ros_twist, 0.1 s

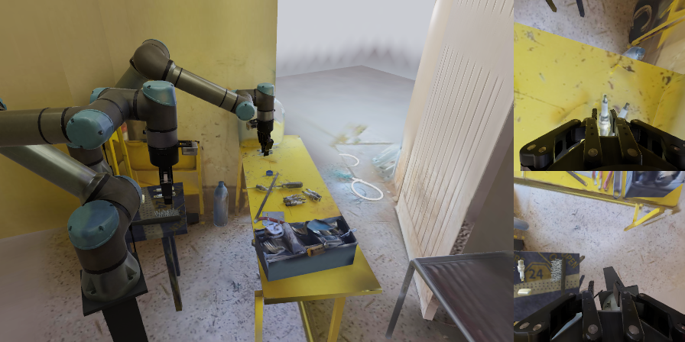R 195 -263 192, -6 1 -100, -22 -98 1, 36. L 744 148 15, 0 0 -100, 9 100 0, 24. Camera 66 -1050 728, 40 76 -51, 88 -47 0

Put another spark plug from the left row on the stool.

right_twist: {linear: {x: 0.000, y: 0.000, z: 0.000}, angular: {x: 0.00, y: 0.00, z: 0.00}}
right_gripper: {position: 0.036}
left_twist: {linear: {x: -0.003, y: -0.003, z: 0.001}, angular: {x: 0.00, y: 0.00, z: 0.00}}
left_gripper: {position: 0.024}
